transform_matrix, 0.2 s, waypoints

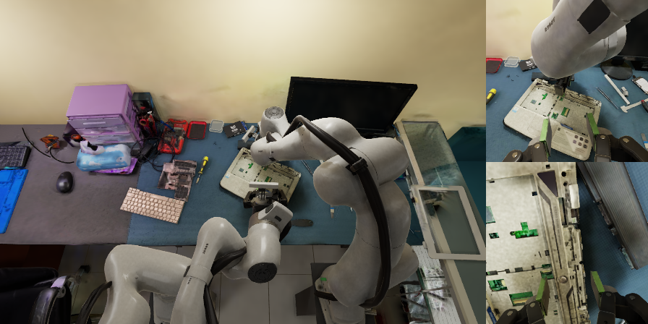R 512 -54 50, 0 0 -100, 89 -47 0, 57. L 273 -23 292, 87 -7 -49, -1 -99 14, 49. Camera -118 33 1178, 48 2 -88, 1 -100 -2
right matrix: 0.465 0.885 -0.005 0.512 0.885 -0.465 -0.003 -0.054 -0.005 -0.003 -1.000 0.050; gripper: 0.057
left matrix: 0.500 -0.006 0.866 0.273 0.117 -0.990 -0.075 -0.023 0.858 0.139 -0.494 0.292; gripper: 0.049

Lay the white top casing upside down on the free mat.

right matrix: 0.465 0.886 -0.002 0.513 0.886 -0.465 -0.001 -0.056 -0.001 -0.001 -1.000 0.042; gripper: 0.058
left matrix: 0.499 -0.006 0.866 0.273 0.117 -0.990 -0.074 -0.023 0.858 0.138 -0.494 0.292; gripper: 0.048
